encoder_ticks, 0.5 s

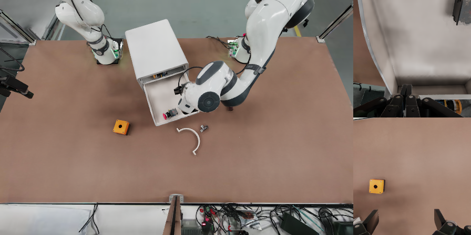R joints -4 -3 0 -95 2 98 1, 568 -557 462, 7 1 -100, -9 -100 -2, 85. L joints -20 37 -24 -76 -20 89 -56, 409 48 257, -61 -20 -76, 32 -95 -1, 0. Camera 826 28 938, -33 -2 -94, 0 100 -2
2000,2019,2049,963,2069,3160,2062,85,1818,2469,1778,1186,1821,3055,1407,0

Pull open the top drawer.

2000,2019,2049,963,2069,3160,2062,85,1841,2463,1747,1140,1734,3041,1406,0
